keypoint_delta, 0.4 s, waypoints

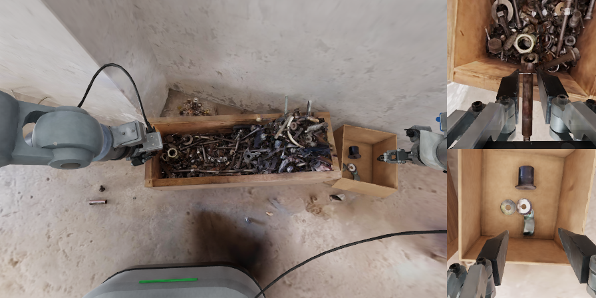R 530 648 149, 10 98 15, 99 -9 -7, 51. L -210 613 168, 15 97 19, 25 15 -96, 17. Camera 868, 0 96 27, 100 0 0

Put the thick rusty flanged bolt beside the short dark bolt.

R500500500495500501504500500 L339503485519493506528501474
